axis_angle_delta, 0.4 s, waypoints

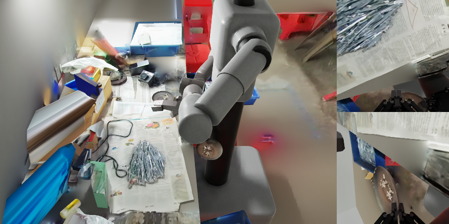R 90 94 28, -17 80 -58, 12 -57 -82, 3. L 193 148 97, 7 -2 -100, -26 -97 0, 0. Camera 262 1018 1003, 0 -75 -66, -100 0 0

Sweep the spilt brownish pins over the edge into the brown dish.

right position: 5.9 -4.0 1.9; rotation: 0.26 0.17 -0.95 3.0; gripper: 0.0
left rotation: -0.79 -0.09 0.61 0.1; gripper: 0.0
